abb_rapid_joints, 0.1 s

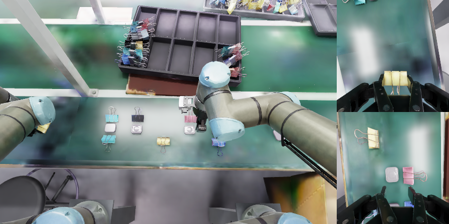R joints 101 -88 129 -130 -90 105, 371 -95 70, 0 0 -100, 100 -5 0, 53. L joints 105 -91 132 -132 -92 -63, 344 530 69, 1 -2 -100, -98 20 -2, 52. Camera 81 18 777, 43 1 -90, 2 -100 0
T_ROB_R: MoveAbsJ [100.9,-88.4,129.0,-130.4,-90.1,104.9], vmax, fine, tool0;
T_ROB_R: g_MoveTo 52.7;
T_ROB_L: MoveAbsJ [105.1,-91.0,132.0,-132.3,-91.6,-62.8], vmax, fine, tool0;
T_ROB_L: g_MoveTo 52.4;

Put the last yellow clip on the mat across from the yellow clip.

T_ROB_R: MoveAbsJ [90.2,-88.7,129.2,-130.3,-90.4,106.2], vmax, fine, tool0;
T_ROB_L: g_MoveTo 12.9;
